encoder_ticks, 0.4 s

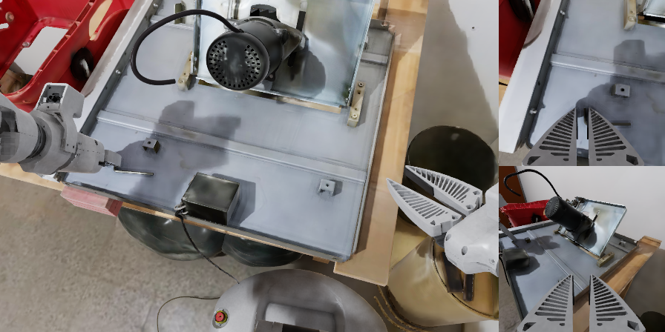R joints -77 -65 24 -143 91 -59 -7, 489 -114 279, 65 58 -50, 66 -75 -1, 28. L joints -55 85 125 -103 -139 62 49, 509 416 172, 33 2 -95, 6 -100 0, 18. Camera 230 29 827, 42 15 -90, 17 -98 -9
1176,1304,2319,421,3088,1377,1970,28,1423,3014,3466,870,471,2748,2607,18

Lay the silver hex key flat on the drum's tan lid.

1176,1304,2319,421,3088,1377,1970,30,1421,3013,3465,870,467,2749,2611,0
